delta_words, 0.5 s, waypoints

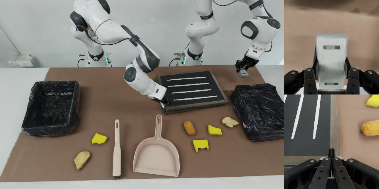R 153 794 533, 61 79 9, 14 0 -99, 1. L 674 791 800, 1 100 3, -99 1 -12, 49. Camera 889, 0 80 60, 100 0 0

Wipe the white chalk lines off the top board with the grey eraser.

R left 2 down 8 tipaway 0 close 1 L left 70 near 10 tipnear 1 ccw 25 tipleft 1 close 40
